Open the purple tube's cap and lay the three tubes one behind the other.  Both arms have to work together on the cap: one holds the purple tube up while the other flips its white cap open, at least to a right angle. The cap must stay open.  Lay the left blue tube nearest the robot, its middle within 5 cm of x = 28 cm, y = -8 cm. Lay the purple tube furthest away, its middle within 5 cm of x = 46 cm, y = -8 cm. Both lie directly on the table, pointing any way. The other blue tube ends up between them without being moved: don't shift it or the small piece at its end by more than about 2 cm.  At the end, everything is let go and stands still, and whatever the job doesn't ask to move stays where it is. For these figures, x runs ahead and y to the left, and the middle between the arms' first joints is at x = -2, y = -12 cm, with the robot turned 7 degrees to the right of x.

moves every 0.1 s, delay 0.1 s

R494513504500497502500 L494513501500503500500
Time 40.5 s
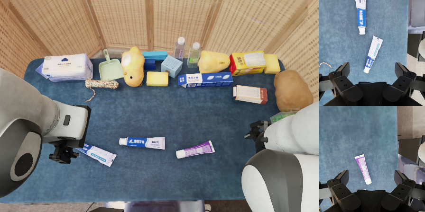C568 R564637267501600500490500400085e555554149 L442638278502600500494500400085e430554160

R488526507500495504500 L489526503500505500500
R482539510499492506494 L483539504500508501500
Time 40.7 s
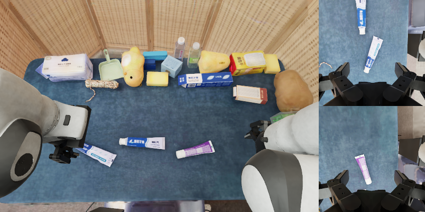C568 R564637268500600500491500400085e555554150 L442638279502600500493500400085e430554160

R477549511498491508494 L478549503499509501500
R477549511498491508500 L477550502499510501500
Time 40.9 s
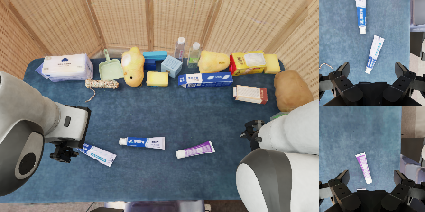C568 R561644270498600501496500400079e556552153 L439644280502600501489501401085e430553163

R478549511498491509500 L476550502499510501493
R478549511498491509500 L476549502500510502493
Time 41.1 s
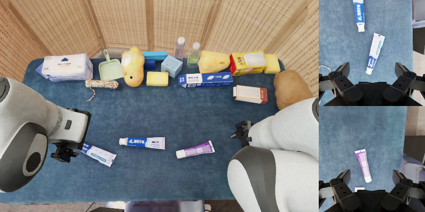C568 R558649271495600500499500400079e557551157 L437649280503600500486501401084e429552165

R479546511499491509500 L477547502500510502500
R479547511499491508493 L477548502500510502500
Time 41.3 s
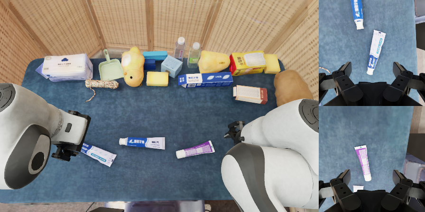C568 R556655272491600499503499400079e558549162 L435655281502600500482501402078e429550169

R478548511499491508493 L476549502499510501500
R479547511498491508500 L476547502499510501500
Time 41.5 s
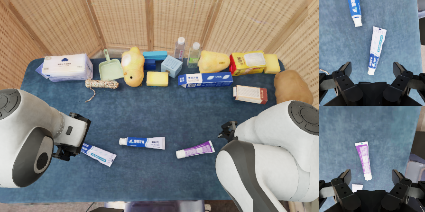C568 R553661274488599499507500400074e560547168 L432662282502600501478501403078e429549173

R479546510498491508500 L476547502499510501495
R481544510498492507500 L478544501499509502495
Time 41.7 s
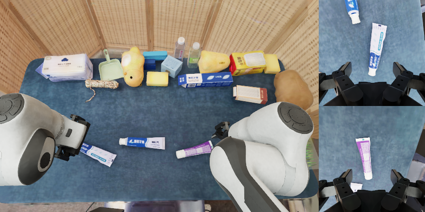C568 R549669276483599497513500401072e560546176 L429669283502600501473501404076e429547179

R484539510499493506500 L480540500499509502500
R486533510499494505500 L483535500499508502500
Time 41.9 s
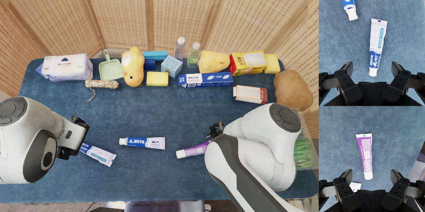C568 R546674277481598496516500401072e560545182 L426675283501600500469501405073e429546184

R490524509499495504500 L486526499499506501500
R492520508499496503494 L488522499499505501500
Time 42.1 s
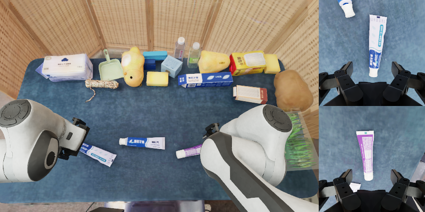C568 R545678277479598495519499402072e560545187 L425678284501600500467500406073e429546189

R493517508500496503494 L488518498500505501500
R493515507500497503500 L489516498500505501500
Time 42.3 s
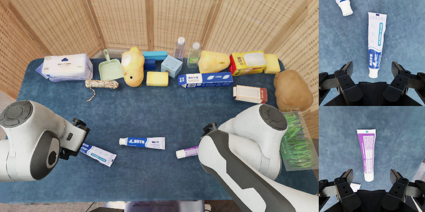C568 R544680278478597495520499402068e560545189 L424680284501600500466500406073e429546191

R493514506500497503500 L490515498500504501500
R494514505499497503500 L490515497500504501500
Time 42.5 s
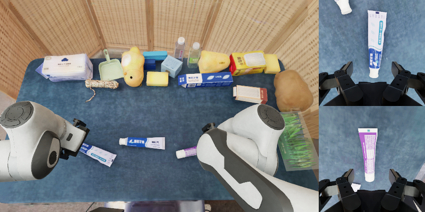C568 R543681279477597495521500402066e559545192 L423682284501600500465500406073e429545193

R494514505499498503500 L490515497500504501500
R494514506500498502500 L490515497500504501500
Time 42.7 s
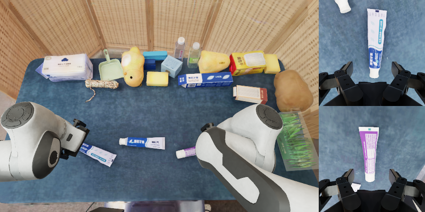C568 R543683279476597494522500402066e559546194 L423683284501600500464500407073e429545195

R495512505 L491513496500503501500
R496510504 L493511496499503501500
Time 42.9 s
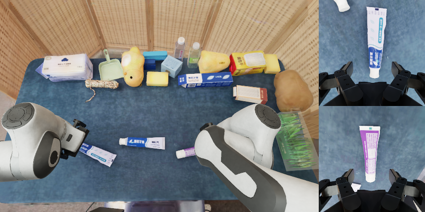C568 R542684279476597494523500403066e559546196 L422685285500600500463500407073e429545197

R497507503 L494508496
R498505503 L495506496
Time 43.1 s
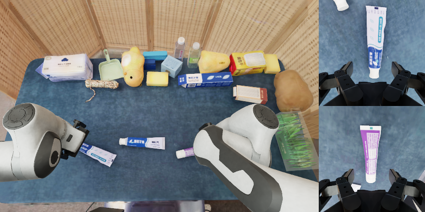C568 R542685280476597494523500403066e559546196 L422685284500600500462500407073e429545197

R498504503 L495505497
R498504502 L495504497
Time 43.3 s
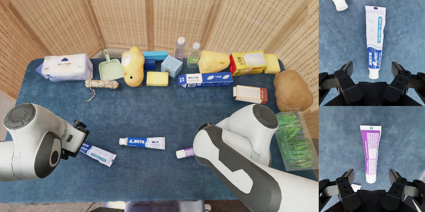C568 R542685280476597494523500403066e559546197 L422686284500600500462500407073e429545198

R499504502 L495504497
R499504501 L495504497
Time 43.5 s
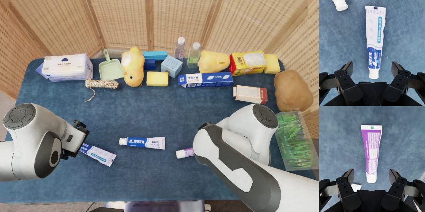C568 R541685280475597494523500403066e558546197 L422686284500600500462500407073e429545198

R500503501 L495504497
R499502500 L495504497
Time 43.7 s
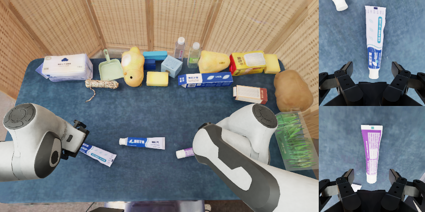C568 R542686280475597494524500403066e558546198 L422686284500600500462500408073e429545198

L495504497
L496504498
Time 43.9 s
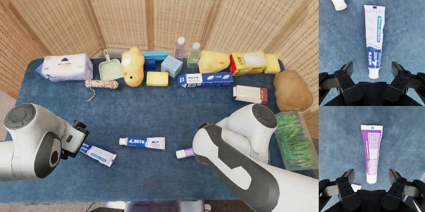C568 R542686280475597494524500403066e558546198 L421686284500600499461499408073e429545198

L498503498
L500502498
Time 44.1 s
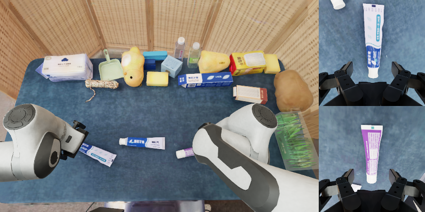C568 R541686280475597494524500403066e558546198 L420686284500600499461499408073e429545198

L500501499
L501500499
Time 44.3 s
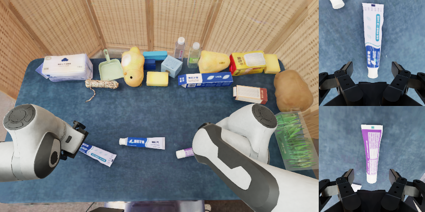C568 R541686280475597494524500403066e558546198 L420687284500600499461499408073e429545199

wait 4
R497512499 L502512498
R494524499 L503525497
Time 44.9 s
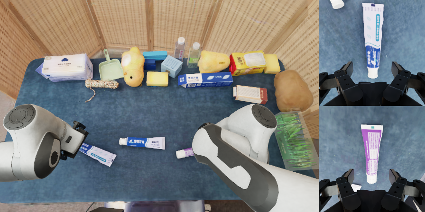C568 R541686280475597494524500403066e558546199 L420687284500600499460499408073e429545199

R491537497 L504538496
R490546494 L505547496
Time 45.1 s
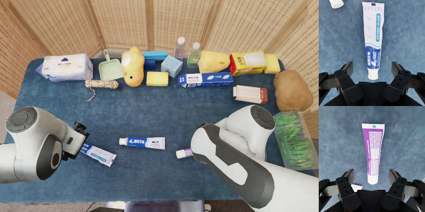C568 R540690281474596495523501403066e557547202 L420691283499600501460500408073e429546203

R490544494 L506545498
R491539495 L506540500
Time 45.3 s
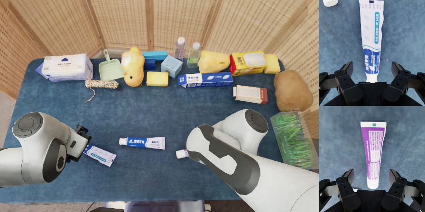C568 R539695280474596495523501403066e556548207 L421696282499600501460500408073e430546208

R493529497 L505531502
R493521500 L505524503
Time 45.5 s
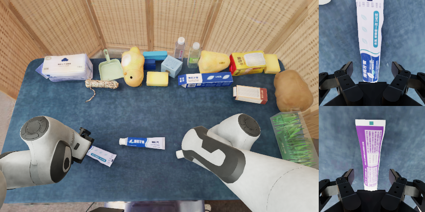C568 R538701278475597494523500403066e554550212 L421701281499600500460500408073e431547215

R494516502 L504519505
R493514503 L505517507
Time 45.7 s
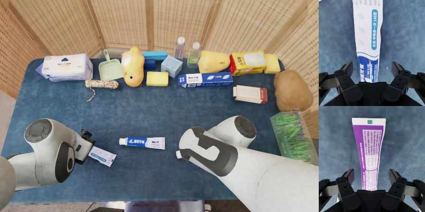C568 R537705278475597494523500403066e552551216 L421706280499600500460499408073e431549221

R494510503500499501460 L505512508500499499460
R495506502500499501460 L505508508500499499460
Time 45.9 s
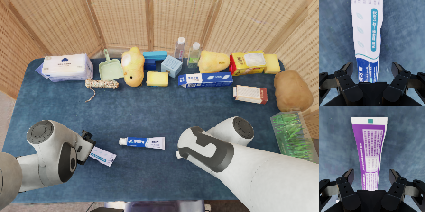C568 R537706278475597494523500403064e552552217 L421707280499600500460500408071e432549223

R497502502500499501460 L504504508500499499460
R497500502500500500460 L503502508500499500460
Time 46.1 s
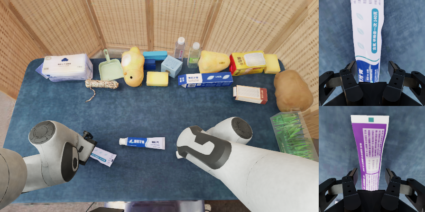C568 R537707278475597494524500403047e551553219 L421708281499600500460500409056e432550224

R497499502500500500460 L502501507500498499460
R497499501500500500466 L502501506499498499460
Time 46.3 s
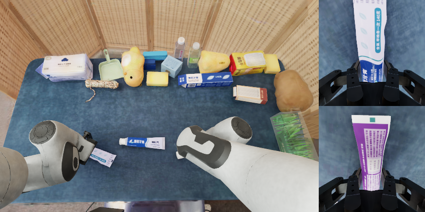C568 R536707278475597494524500403034e551553219 L421708281499600500460500409041e432550225

R497499501500500500466 L502501506499498499460
R497499501500500500466 L502501506499498499460
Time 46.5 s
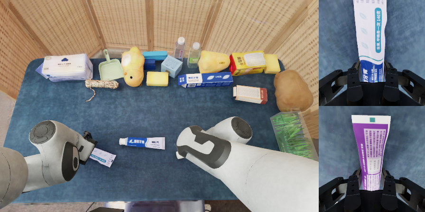C568 R536707278475597494524500403034e551553219 L421708281499600500460500409039e432550225

R497499501 L502501506499498499461
R497499501 L502501506
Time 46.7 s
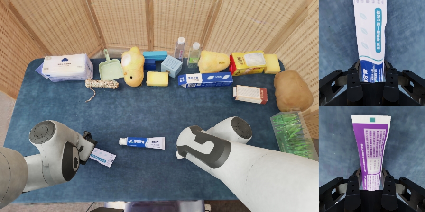C568 R536707278475597494524500403034e551553219 L421708281499600500460500408039e432550225

R498499501 L503501505
L503501504
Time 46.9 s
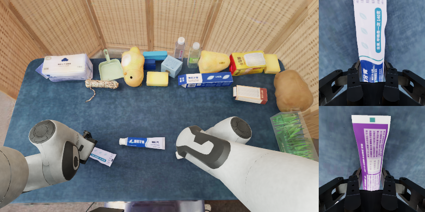C568 R536707278475597494525500403034e551553219 L421708282500600501461500408039e433550225

L502501501
R501489501 L502484500
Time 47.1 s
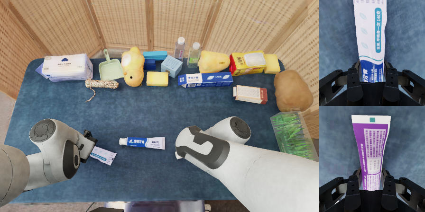C568 R535707278475597494525500403034e551553219 L421708283500600501461500408039e433550225

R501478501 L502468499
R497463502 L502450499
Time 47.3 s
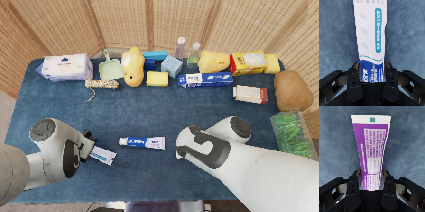C568 R536707279475597494524500403034e551553218 L421708283500600500461500408039e432550224

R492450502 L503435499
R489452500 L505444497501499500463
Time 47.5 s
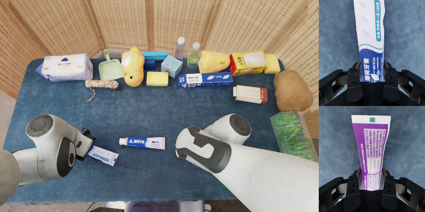C568 R536704280477597494524500403034e552551216 L421703284499600498460498408033e431548219

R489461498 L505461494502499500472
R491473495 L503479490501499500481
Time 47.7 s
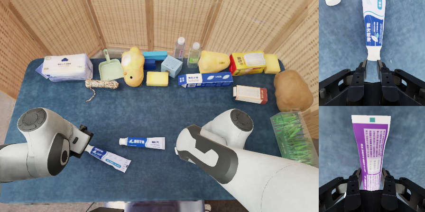C568 R534696283476597495524501403034e554549210 L422693286500600500460500408013e430546209

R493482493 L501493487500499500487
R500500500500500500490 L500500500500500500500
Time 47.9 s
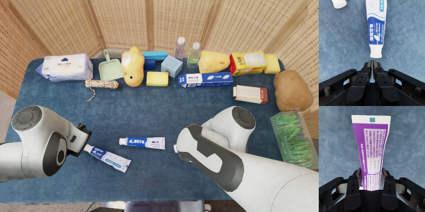C568 R533693283475597496524502403034e554548208 L422691286501600501460501408001e430546206

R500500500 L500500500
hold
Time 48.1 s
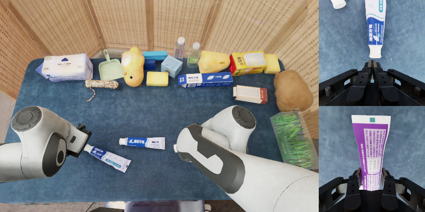C568 R533693283476597496523502403034e554548207 L422691286501600501460501408001e429546205

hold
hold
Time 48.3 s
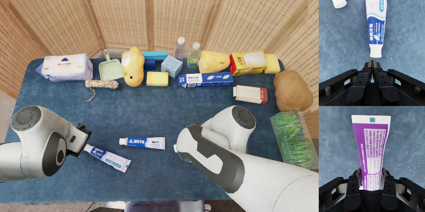C568 R533693283476597496523502403034e554548208 L422691286501600501460501408001e429546205

hold
L509502494500500500540
L518503490500500500540
